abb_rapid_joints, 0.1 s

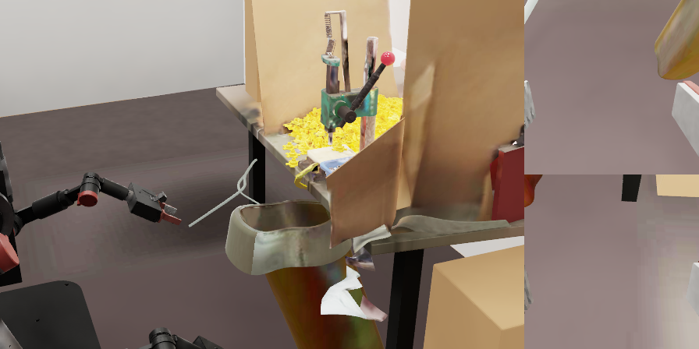R joints 112 -77 -87 -76 17 53 -10, 606 -394 -381, 73 1 -69, 2 -100 1, 70. L joints -93 -94 119 -111 23 63 -23, 617 277 -256, 83 -9 -55, -10 -100 2, 70. Torso joints 132. Base. Camera 103 -1709 876, 34 83 -44, 92 -38 0
T_ROB_R: MoveAbsJ [112.4,-77.5,-86.5,-76.0,16.7,53.1,-9.6], vmax, fine, tool0;
T_ROB_R: g_MoveTo 70.0;
T_ROB_L: MoveAbsJ [-93.1,-94.3,118.7,-111.5,22.7,63.0,-22.9], vmax, fine, tool0;
T_ROB_L: g_MoveTo 70.0;
Set_torso [132.0];
Set_base [0.0,0.0,0.0];

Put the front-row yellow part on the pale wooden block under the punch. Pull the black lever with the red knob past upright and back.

T_ROB_L: MoveAbsJ [-100.3,-97.6,127.1,-117.4,25.6,73.7,-23.7], vmax, fine, tool0;
